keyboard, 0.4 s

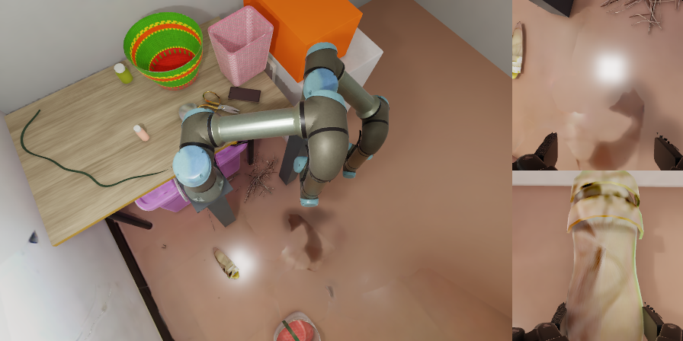R 597 1725 756, -28 87 40, 83 0 56, 69. L 266 1340 332, -22 94 -27, 57 35 74, 88. Camera 1777, 0 94 34, 100 0 0

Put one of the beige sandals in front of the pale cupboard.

R> a5 f20 w7 x39 L> x1
